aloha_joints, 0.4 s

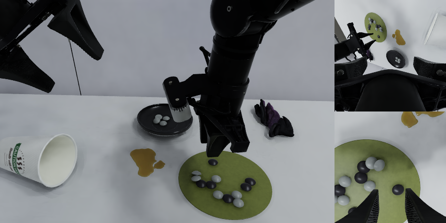R joints 30 118 -81 -1 48 -70, 360 -88 61, 8 10 -99, 98 18 10, 27. L joints -11 96 -67 -43 53 22, 351 124 203, 20 -59 -78, 21 81 -55, 100. Camera 10 -10 337, 86 -1 -52, 0 -100 1
[-0.193, 1.668, -1.177, -0.757, 0.930, 0.376, 1.00, 0.531, 2.051, -1.419, -0.011, 0.845, -1.220, 0.27]

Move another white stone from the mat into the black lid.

[-0.193, 1.668, -1.177, -0.757, 0.930, 0.376, 1.00, 0.554, 2.076, -1.421, -0.067, 0.956, -1.414, 0.28]
